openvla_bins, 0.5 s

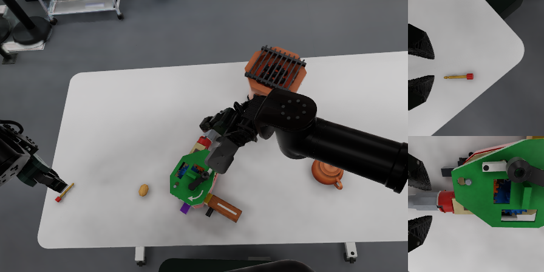R 23 -4 873, -34 13 93, -78 -59 -20, 39. L -386 124 821, 10 40 91, -76 -56 33, 27. Camera 854, -9 -42 -90

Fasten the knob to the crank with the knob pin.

128 128 128 128 128 128 108 117 131 140 127 127 130 72
